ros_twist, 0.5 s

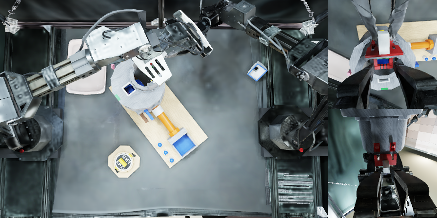R 228 -14 254, -61 79 2, -79 -61 0, 11. L 187 41 228, 2 -4 -100, -80 -60 0, 32. Camera 7 6 846, 10 -2 -99, 0 -100 2

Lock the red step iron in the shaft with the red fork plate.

right_twist: {linear: {x: 0.000, y: 0.000, z: -0.001}, angular: {x: 0.00, y: 0.00, z: 0.00}}
right_gripper: {position: 0.000}
left_twist: {linear: {x: 0.000, y: 0.000, z: 0.000}, angular: {x: 0.00, y: 0.00, z: 0.00}}
left_gripper: {position: 0.000}
